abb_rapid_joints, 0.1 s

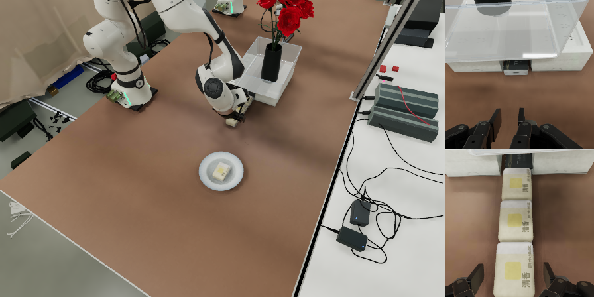R joints -1 24 3 -130 51 144 -134, 501 -442 29, -1 50 -87, 100 2 0, 79. L joints 24 47 -56 -127 -18 173 92, 491 142 73, 1 -65 -76, -100 -2 1, 27. Camera 855 -1141 872, -30 50 -81, 87 49 -2
T_ROB_R: MoveAbsJ [-1.4,24.0,3.1,-130.1,51.5,143.5,-134.0], vmax, fine, tool0;
T_ROB_R: g_MoveTo 79.3;
T_ROB_L: MoveAbsJ [24.1,46.7,-56.2,-127.2,-17.9,172.8,91.8], vmax, fine, tool0;
T_ROB_L: g_MoveTo 27.5;

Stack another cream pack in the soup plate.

T_ROB_R: MoveAbsJ [-1.9,24.2,3.3,-129.8,51.4,143.2,-134.1], vmax, fine, tool0;
T_ROB_R: g_MoveTo 79.6;
T_ROB_L: g_MoveTo 28.3;
